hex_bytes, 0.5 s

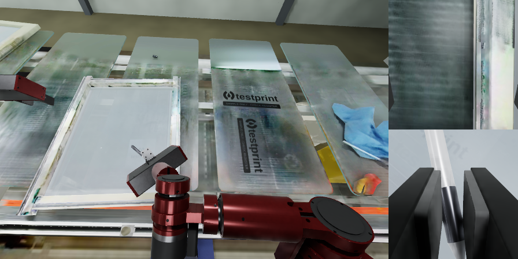R -121 498 170, -35 84 42, 77 1 63, 10. L -536 437 371, -2 92 38, 100 0 4, 60. Camera 548, 3 86 52, 100 -4 0

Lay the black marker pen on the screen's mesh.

77C78B93C7DD80880DB2B80080080080080080036A
